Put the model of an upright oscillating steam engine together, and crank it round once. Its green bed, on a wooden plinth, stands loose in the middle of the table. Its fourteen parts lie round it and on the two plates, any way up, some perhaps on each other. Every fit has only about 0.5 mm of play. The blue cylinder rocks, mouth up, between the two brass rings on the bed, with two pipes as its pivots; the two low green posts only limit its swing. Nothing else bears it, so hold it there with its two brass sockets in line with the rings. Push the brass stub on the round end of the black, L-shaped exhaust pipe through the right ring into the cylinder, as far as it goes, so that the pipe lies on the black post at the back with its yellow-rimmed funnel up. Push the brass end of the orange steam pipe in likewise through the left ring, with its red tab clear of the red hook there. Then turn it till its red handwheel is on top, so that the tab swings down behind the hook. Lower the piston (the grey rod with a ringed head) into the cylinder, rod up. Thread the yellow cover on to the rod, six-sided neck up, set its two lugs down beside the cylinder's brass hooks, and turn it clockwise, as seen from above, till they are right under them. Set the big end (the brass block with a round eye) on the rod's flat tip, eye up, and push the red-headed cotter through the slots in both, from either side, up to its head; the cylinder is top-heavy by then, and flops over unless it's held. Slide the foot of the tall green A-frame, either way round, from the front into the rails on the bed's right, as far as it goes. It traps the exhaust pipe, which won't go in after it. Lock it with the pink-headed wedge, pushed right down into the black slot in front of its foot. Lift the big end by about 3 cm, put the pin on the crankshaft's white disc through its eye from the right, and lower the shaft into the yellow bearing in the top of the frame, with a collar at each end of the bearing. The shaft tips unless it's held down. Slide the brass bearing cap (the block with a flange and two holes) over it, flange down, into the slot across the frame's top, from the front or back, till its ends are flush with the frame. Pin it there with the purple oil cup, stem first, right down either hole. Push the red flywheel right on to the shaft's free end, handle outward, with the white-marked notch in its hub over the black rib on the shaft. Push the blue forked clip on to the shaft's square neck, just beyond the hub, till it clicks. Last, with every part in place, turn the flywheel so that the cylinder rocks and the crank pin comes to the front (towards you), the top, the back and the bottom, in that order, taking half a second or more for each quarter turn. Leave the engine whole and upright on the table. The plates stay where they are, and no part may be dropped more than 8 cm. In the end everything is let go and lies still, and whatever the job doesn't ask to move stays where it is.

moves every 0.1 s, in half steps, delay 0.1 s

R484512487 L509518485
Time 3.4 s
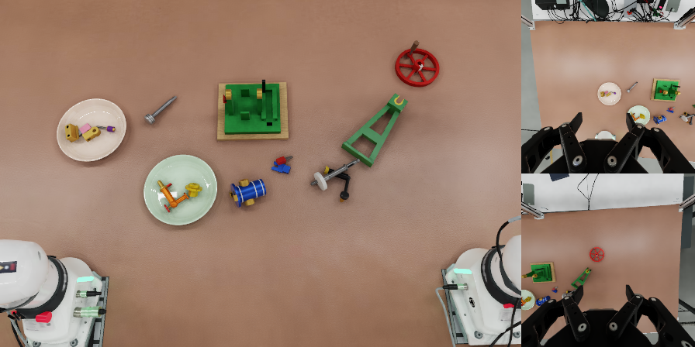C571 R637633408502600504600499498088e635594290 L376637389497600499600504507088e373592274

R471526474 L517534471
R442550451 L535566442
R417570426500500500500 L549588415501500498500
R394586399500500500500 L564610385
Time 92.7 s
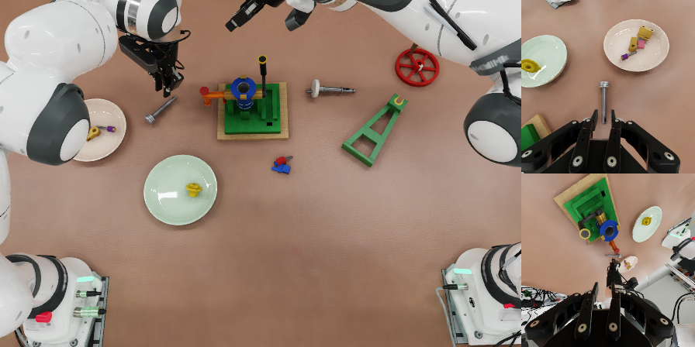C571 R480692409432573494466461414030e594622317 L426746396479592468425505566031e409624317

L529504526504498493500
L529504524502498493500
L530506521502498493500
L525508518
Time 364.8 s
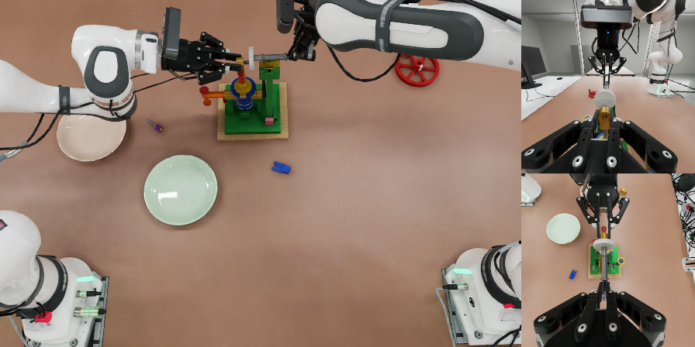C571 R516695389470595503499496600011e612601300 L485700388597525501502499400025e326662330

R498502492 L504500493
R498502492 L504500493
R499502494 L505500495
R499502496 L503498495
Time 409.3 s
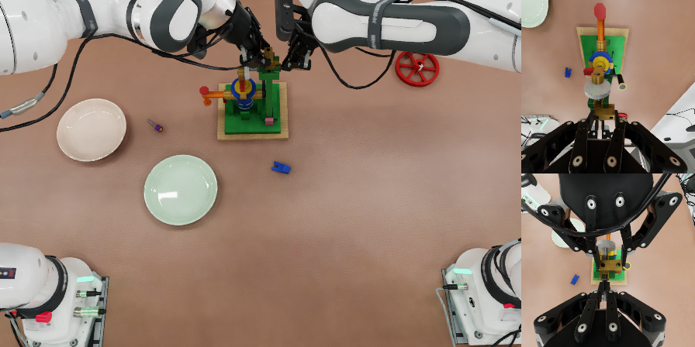C571 R512703387463593496497503600011e611604304 L501697391551586505495497600044e386606308

L501500489
L501500489
L501500489
L500500492
R496500501 L499500494
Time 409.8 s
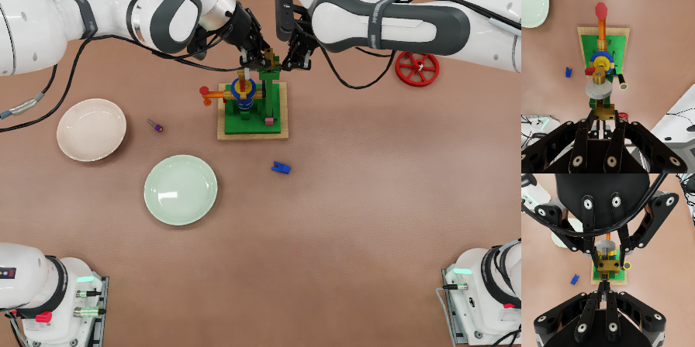C571 R512703387463593496497503600011e611604304 L502697390551586504496498600044e386606308

R496500499
R496500499 L499500504
R496500499 L498500509
R496500499 L498500509
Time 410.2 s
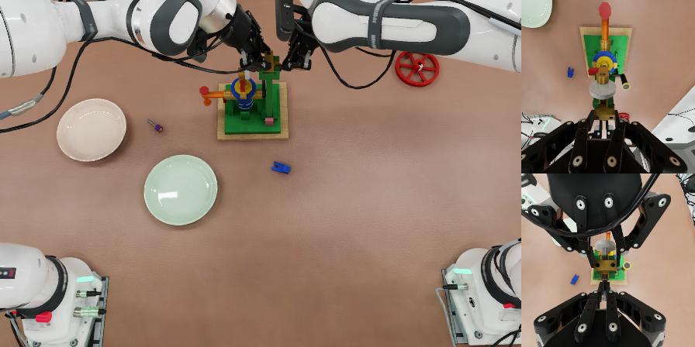C571 R512703387463593496497503600011e611604304 L502697388551586504496498600044e386605307

R496500499 L498500509
R496500499 L498500509
R496500499 L498500509
R496500501 L498500509500498500514
R496500501 L498500509500498500506
R496500499 L498500509500498500506
R496500501 L498500509
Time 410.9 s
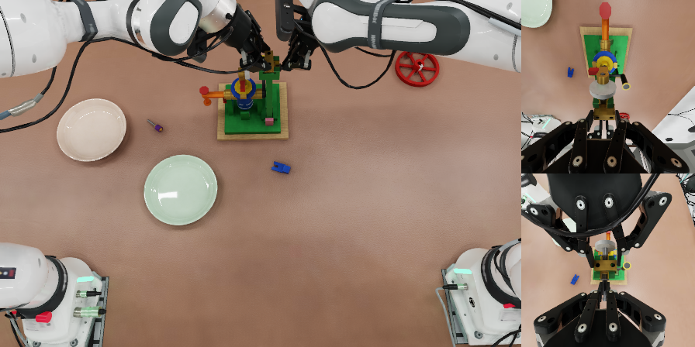C571 R512703387463593496497503600011e611604304 L502697388551586504496498600049e386605307

R496500501 L498500509
R496500501 L498500509
R496500501 L500500508
R496500501 L500500506
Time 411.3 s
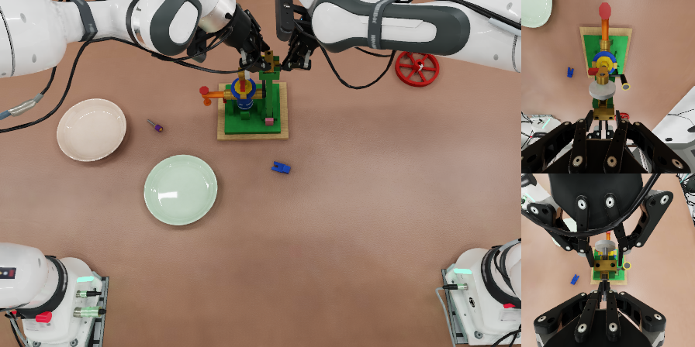C571 R512703387463593496497503600011e611604304 L501697388551586504495498600050e386605307

R496500501 L501498504
R496500501 L503498503
R496500501 L503498503
R496500501 L503498503
R496500501
R496500501 L504500499
R496500501 L503502495
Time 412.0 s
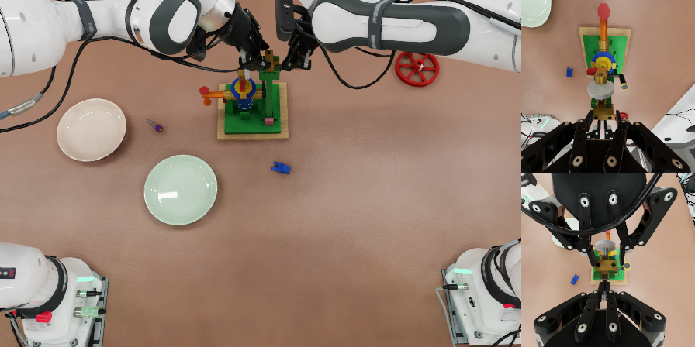C571 R512703387463593496497503600011e611604304 L501696389551586504495498600050e386605307

R496500501 L504502493500502500500
R496500501 L504502491
R496500501 L505502488
R496500501 L505502486498504500500
R496500501 L504502484
R496500501 L504502484
R496500501 L504502484
R496500501 L502502485
R496500501 L501502487
R496500501 L501502487
R496500501 L499504488
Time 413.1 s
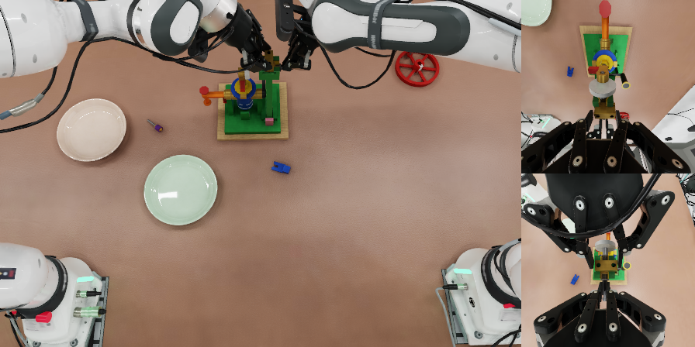C571 R512703387463593496497503600011e611604304 L502696388551586504495498600050e387605307

R496500501 L499504490
R496500501 L498504492
R496500501 L497502495
R496500501 L497502497
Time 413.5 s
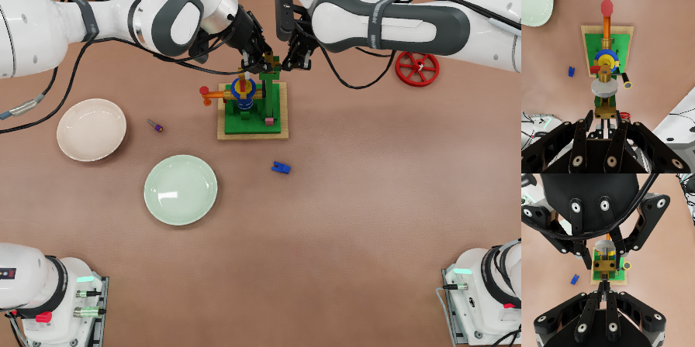C571 R512703387463593496497503600011e611604304 L503697387551586503496499600050e387605307

R496500501
R496500501
R496500501
R496500501
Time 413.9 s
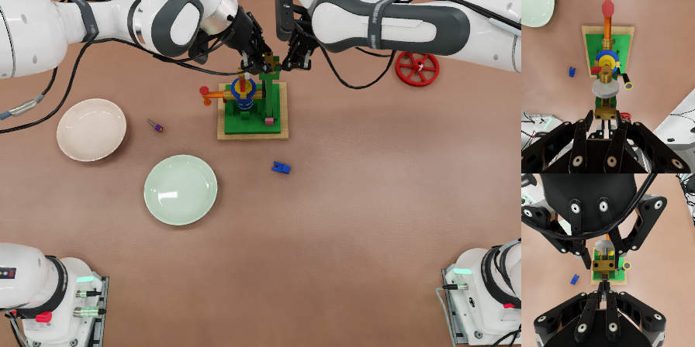C571 R512703387463593496497503600011e611604304 L502697387551586503496499600050e386605307

R496500501
R496500501
R496500501502500501516 L498498500500500500510
R496500501502500501516 L498498500500500500510
R496500501502500501516 L498498500500500500510
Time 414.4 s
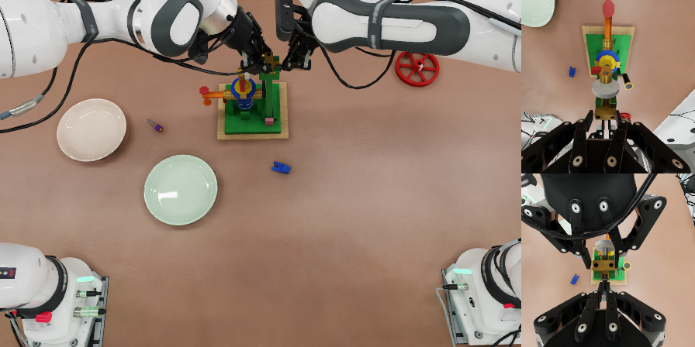C571 R512704387463593496497503600016e611604304 L502697387551586502496499600055e386605307

R497494505502502501506
R501484510
R503476512
R504478507
